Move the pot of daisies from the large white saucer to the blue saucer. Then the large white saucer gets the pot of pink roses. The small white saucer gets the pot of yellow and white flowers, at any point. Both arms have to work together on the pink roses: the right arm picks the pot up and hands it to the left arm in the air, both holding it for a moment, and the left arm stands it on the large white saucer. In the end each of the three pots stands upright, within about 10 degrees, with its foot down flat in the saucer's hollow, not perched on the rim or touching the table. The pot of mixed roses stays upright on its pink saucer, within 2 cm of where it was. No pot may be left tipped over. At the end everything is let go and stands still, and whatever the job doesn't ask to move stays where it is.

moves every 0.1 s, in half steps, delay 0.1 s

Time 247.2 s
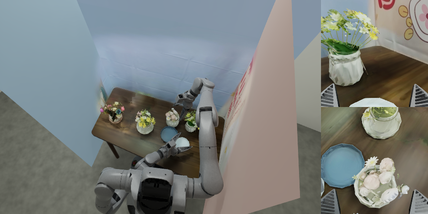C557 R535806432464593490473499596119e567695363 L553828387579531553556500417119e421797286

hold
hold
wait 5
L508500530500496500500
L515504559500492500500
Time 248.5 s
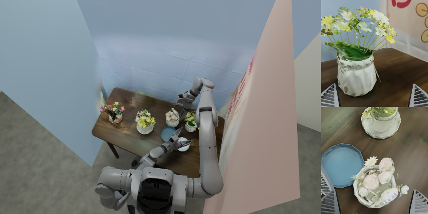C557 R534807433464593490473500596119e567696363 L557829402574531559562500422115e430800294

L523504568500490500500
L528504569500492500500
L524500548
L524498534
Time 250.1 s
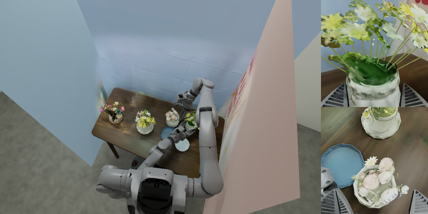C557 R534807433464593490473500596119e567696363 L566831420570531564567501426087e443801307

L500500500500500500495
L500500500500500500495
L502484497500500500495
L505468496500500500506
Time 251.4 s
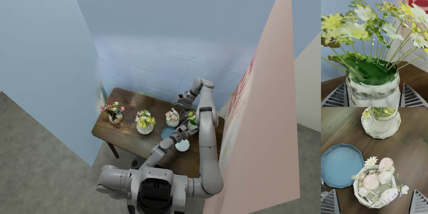C557 R534807433464593490473500596119e567696363 L569822418570531564567501426086e445801306

hold
L491500472
L480500443
L476508436
L469510437
L463508435498504499500
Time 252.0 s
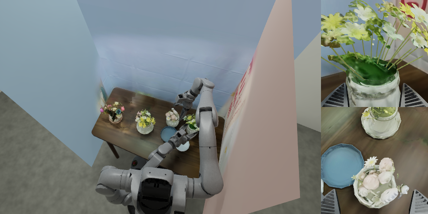C557 R534807433464593490473500596119e567696363 L566822408570531564567501426086e441801298

L465506439
L461504443500506500500
L455502442500508500500
L454504447499508502500
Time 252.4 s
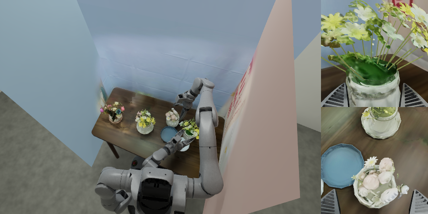C557 R534807433464593490473500596119e567696363 L558822396572531562565500424086e432800288

L459508447500508500500
L463510452500508500500
L467510456500506500500
L476506468498504499500
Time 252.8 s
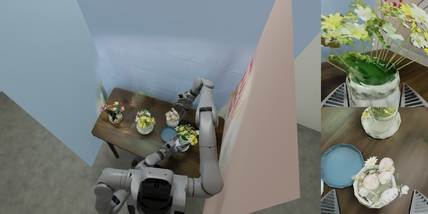C557 R534807433464593490473500596119e567696363 L549823387575531558561501421086e422796281

L487514481
L495520493
L498522495
L497518496
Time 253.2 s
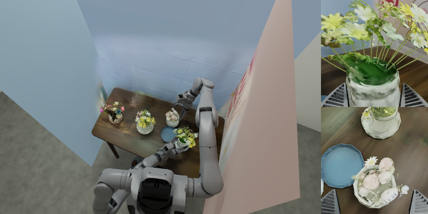C557 R534807433464593490473500596119e567696363 L547826384576531557560500420086e418795278

L498514499
L498512499
L498510499
L497512501
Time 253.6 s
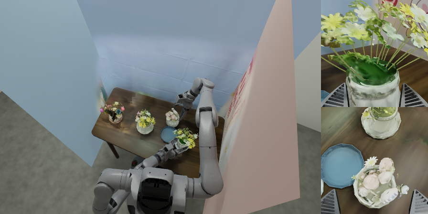C557 R534807433464593490473500596119e567696363 L547829383576531557560500420086e418795278

L499512502
L499508502
L499506502
L499504502
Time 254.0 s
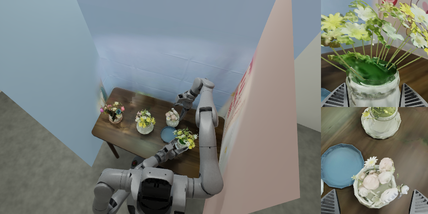C557 R534807432464593490473500596119e567696363 L547830383576531557560500420086e418794278

L497504501
L497504501
L499504502
L499504502
L498504499
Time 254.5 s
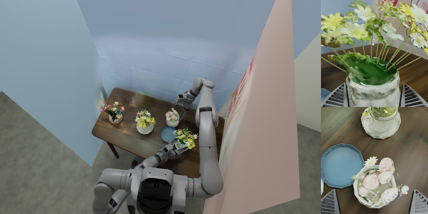C557 R534807432464593490473500596119e567696363 L547830383576531557560500420086e418794278

L498504499
L498504499
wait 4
L498504499500502500520
L498504499500502500520
L502496501502500501512
L503492502
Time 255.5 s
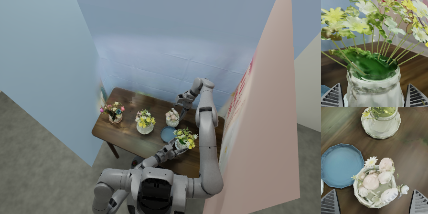C557 R534807432464593490473500596119e567696363 L546832383576532557560500420104e417794278

L502494501
hold
hold
L478494483
L453492465
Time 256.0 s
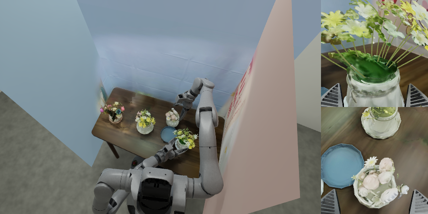C557 R534807432464593490473500596119e567696363 L546830383576531557560501420105e416794278

L443494450
L463498461
L460498468
L441494474498498499500
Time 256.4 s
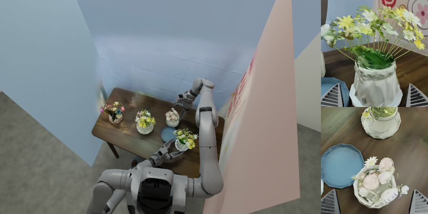C557 R534807432464593490473500596119e567696363 L536829377576531557560501420105e409788271

L434494470
L462500474
L462502495498498499505
L445500517498492499505
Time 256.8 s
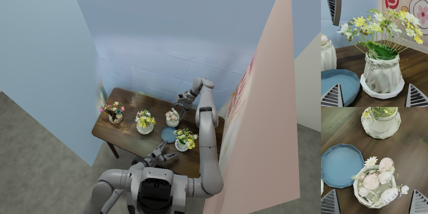C557 R534807432464593490473500596119e567696363 L525828374575531559562501421106e402781265

L436500519500492500500
L461500508
L462500511498496499500
L444500521498492499500
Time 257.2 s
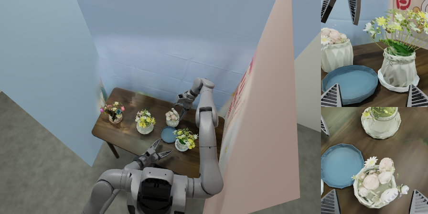C557 R534807432464593490473500596119e567696363 L514828379572531562565501424108e399777263

L438500525500492500500
L461502512
L460504514498496499506
L443502523498492499506
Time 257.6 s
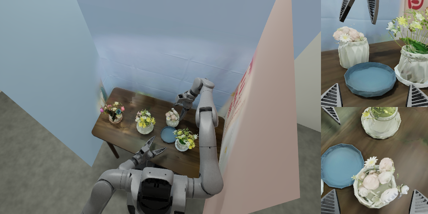C557 R534807432464593490473500596119e567696363 L504827384569531566569501428110e397775261

L437502526500492500500
L460502514
L460502514498494499500
L444502521498492499500
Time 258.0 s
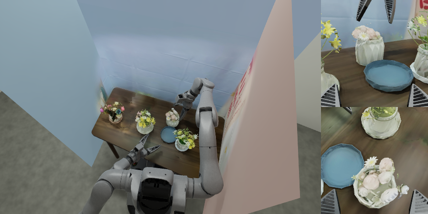C557 R534807432464593490473500596119e567696363 L493827389565531569572501431113e395772260

L437502526500492500500
L459502516
L459502516499494497505
L443502523499492497505
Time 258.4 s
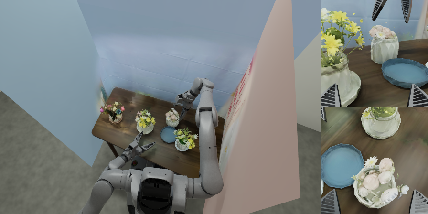C557 R534807432464593490473500596119e567696363 L482827394562531572575501434114e394771259

L439502527500492500500
L458500518
L466498515500494500500
L467498518e506504497
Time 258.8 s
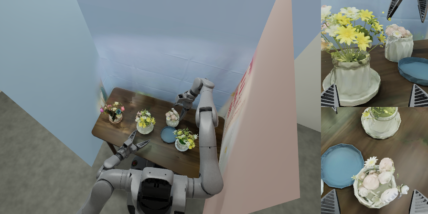C557 R534807432464593490473500596119e567696363 L472828398559531575578501438117e394770259

L468502516500496500500
L473502512499496497500
L479500509
L483498509500496500500
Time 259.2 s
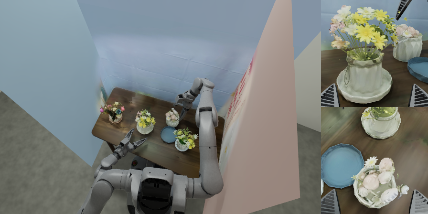C557 R534807432464593490473500596119e567696363 L466828401557531576580500440117e394771259

L486498508
L488500505
L488502505
L490500506
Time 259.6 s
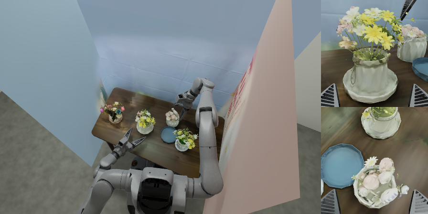C557 R534807432464593490473500596119e567696363 L463828402555531577581501441117e394771259

L490500506
L492502502500498500500
L495502502
L498500499
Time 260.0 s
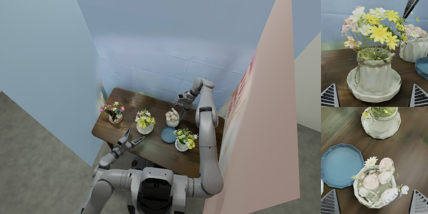C557 R534807432464593490473500596119e567696363 L462828403555531577581501442117e394771259

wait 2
L517504523
L534506549
L537506560
L536504562502500501495
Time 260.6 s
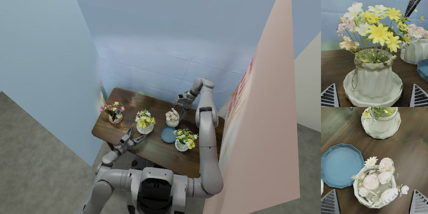C557 R534807432464593490473500596119e567696363 L466829409555531577582500442117e395775264

L535504564500500500495
L523502545
L518500538
L522506535
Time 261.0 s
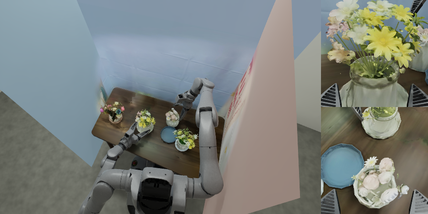C557 R534807432464593490473500596119e567696363 L473830418555531577582499442112e397782274

L512502527
L502500513502500501495
L500502504500500500495
L501500503500500500491
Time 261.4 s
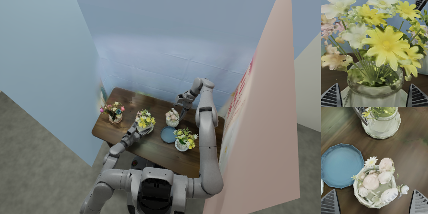C557 R534807432464593490473500596119e567696363 L475830422555531577582500442108e398784278

L499500502500500500491
L500500500500500500491
L500500500500500500491
L500500500500500500491
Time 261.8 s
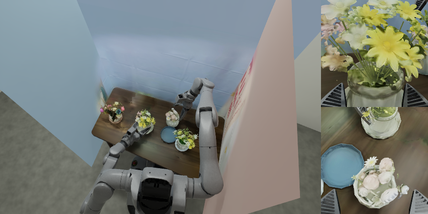C557 R534807432464593490473500596119e567696363 L475830423555531578582500442095e398784278

L500500500500500500491
L500500500500500500491
L500500500500500500495
L500500500500500500495
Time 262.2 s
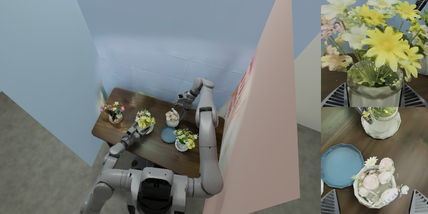C557 R534807432464593490473500596119e567696363 L475830423555531578582500442086e398784278

L500484500500500500495
L500468500500500500506
L500462500
L499464497
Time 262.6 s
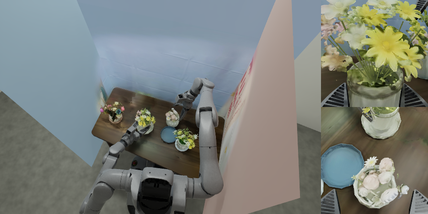C557 R534807432464593490473500596119e567696363 L475826423555531578582500442086e397784277

L499478497
L499494497
hold
hold
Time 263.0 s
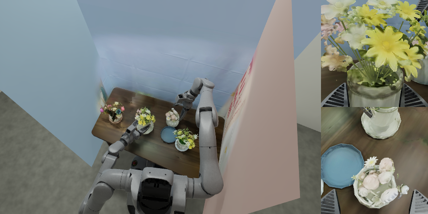C557 R534807432464593490473500596119e567696363 L475822423555531578582500442086e397783277

L524500481500504500500
L552500465500510500500
L560500458500512500500
L538498473502508501500
L542498475502506501500
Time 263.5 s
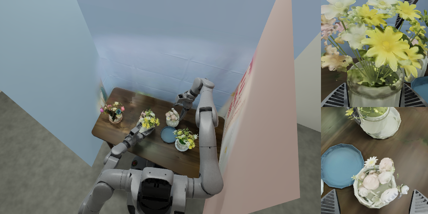C557 R534807432464593490473500596119e567696363 L484823417559531574578500438086e397783276

L557498468500510500500
L564496465500512500500
L541500477502508501500
L544498483502506501500
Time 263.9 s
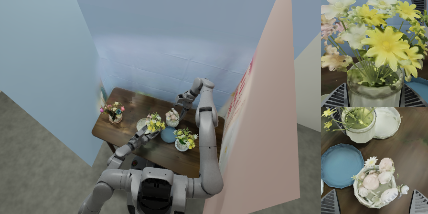C557 R534807432464593490473500596119e567696363 L494823410564531570574500433086e397783277

L561496482500508500500
L568494481500510500500
L542494491502508501500
L544496495502508501500
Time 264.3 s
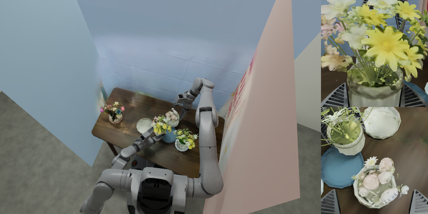C557 R534807432464593490473500596119e567696363 L506823406568532566570499429086e399785280

L560498490502508501500
L557498493502508501500
L545496498502506501500
L530510501
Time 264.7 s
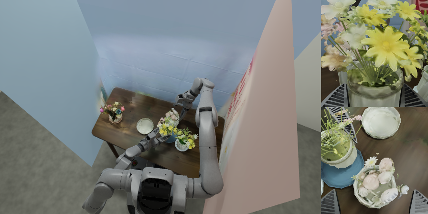C557 R534807432464593490473500596119e567696363 L516823403571532563566500425086e401788284

L517520503501502498500
L512520502
L512514500
L509510500502502501500
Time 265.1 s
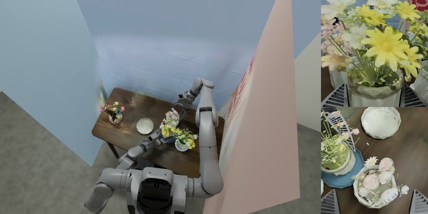C557 R534807432464593490473500596119e567696363 L521827403573531561564499424086e403789286

L507506504
L505504503
L503504502
L502506501
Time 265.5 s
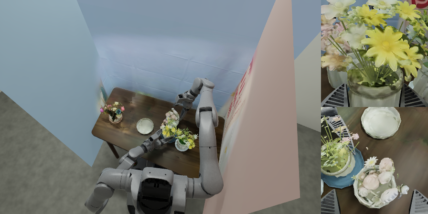C557 R534807432464593490473500596119e567696363 L521829403573532561564500423086e403790287

L502508501
L503506502
L503502502
hold
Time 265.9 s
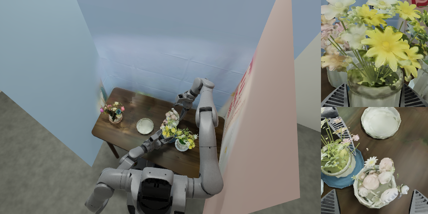C557 R534807432464593490473500596119e567696363 L521830403573531561564500423086e403790287

hold
hold
L500502500500500500521
L500502500500500500521
L501500498500500500513
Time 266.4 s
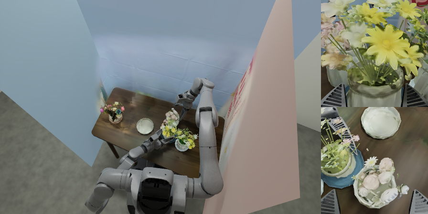C557 R534807432464593490473500596119e567696363 L522831403573531561564500423093e404790287

hold
hold
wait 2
L477494480
L454490463
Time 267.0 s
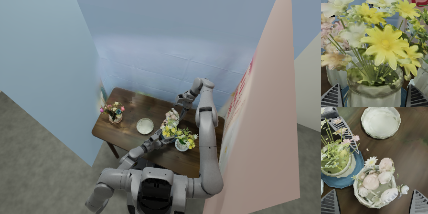C557 R534807432464593490473500596119e567696363 L521830403573531561564500423105e403789286

L446494449
L442494456
L437492465
L441492471501500498500
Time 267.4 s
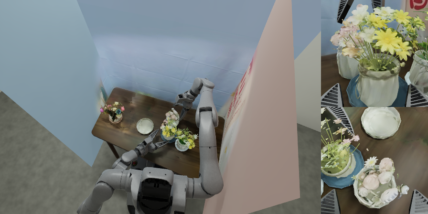C557 R534807432464593490473500596119e567696363 L509828396573531561564501423105e396782277

L447492500501500498507
L449492529499498497507
L449488545
L451484550503498499506
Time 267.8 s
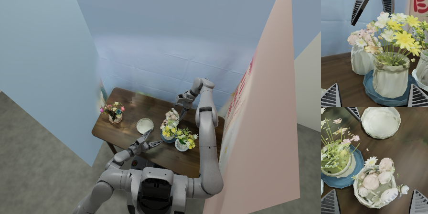C557 R534807432464593490473500596119e567696363 L498825398573530562565500424111e392777274

L452486553503496499505
L457486552
L472490533
L477492528501498498505
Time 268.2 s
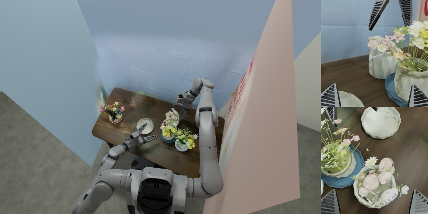C557 R534807432464593490473500596119e567696363 L489822407572528564566500425115e391778277

L475494527501498498505
L475492527
L480490523
L485492519
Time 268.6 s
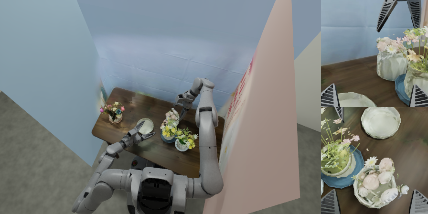C557 R534807432464593490473500596119e567696363 L485821412571527565567500426119e390778280

L487496515501498498500
L489498512e505506503
L491494511
L490494513
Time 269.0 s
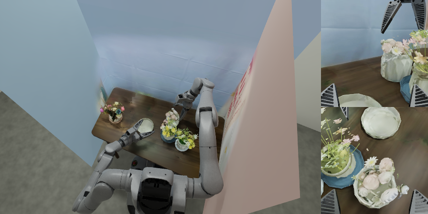C557 R534807432464593490473500596119e567696363 L482820414571526565568500426119e390778281

L490498513
L491498511
L493498508
L495500504
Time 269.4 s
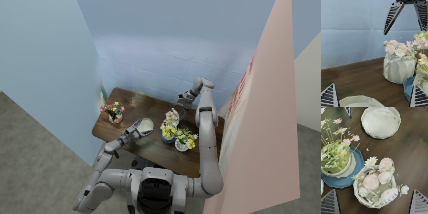C557 R534807432464593490473500596119e567696363 L481820416571526565568500426119e390779282

L496500503
L496500503
L496500503
hold
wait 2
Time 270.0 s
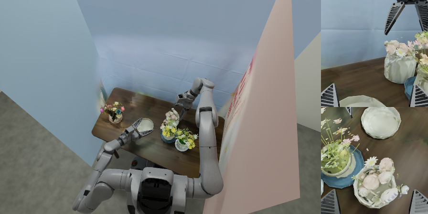C557 R534807432464593490473500596119e567696363 L481820416571526565568500426119e390778282

hold
R497512498
R492522498
R490530494
R491532495
R492532493
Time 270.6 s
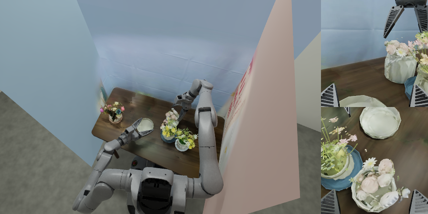C557 R532810432464593491473499596119e566697363 L481820416571526565568500426119e390778282

R496526495
R496524495
R493528496
R493532496
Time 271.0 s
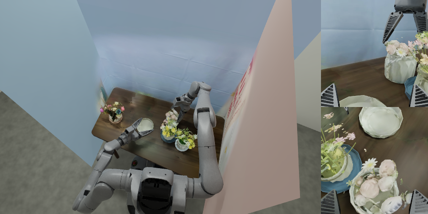C557 R531815432464593491473499596119e566699364 L481820416571526565568500426119e390778282

R497524496
R496522495
R495526497
R496522495
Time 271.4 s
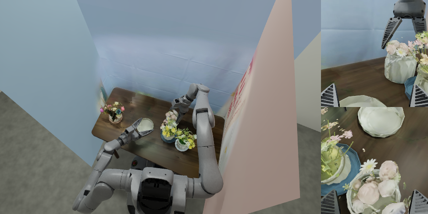C557 R529820431464593491473499596119e565702365 L481820416571526565568500426119e390778282

R497522496
R497522498
R497524496
R501514498498500499495
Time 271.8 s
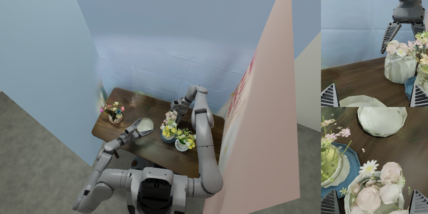C557 R527824431464593490473499596119e564704365 L481820416571526565568500426119e390778282

R503508499498500499495
R503504499500500500491
R501502498500500500491
R500500500500500500491
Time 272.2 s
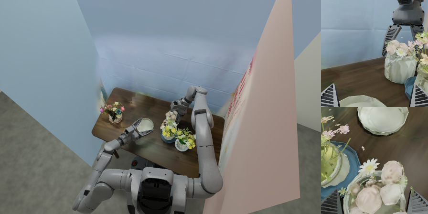C557 R527825431464593490473500596110e564705366 L481820416571526565568500426119e390778282

R502500501500500500491
R502500501500500500491
R501500498500500500491
R501500498500500500495
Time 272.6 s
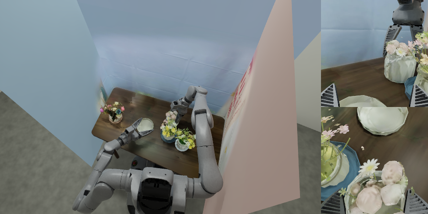C557 R527825431464593490473500596101e564705366 L481820416571526565568500426119e390778282

R500500500500500500495
R502488501500500500495
R501476503500500500506
R501466507
